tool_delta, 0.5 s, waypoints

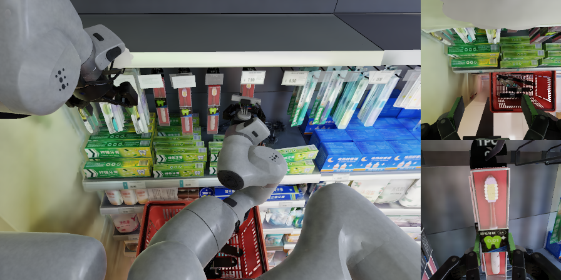R 132 482 708, 22 -1 97, 97 0 -22, 40. L -237 356 485, -3 89 46, 100 0 6, 88. Camera 733, 1 68 73, 100 -1 0

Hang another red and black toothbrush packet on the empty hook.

R494498505501499500521
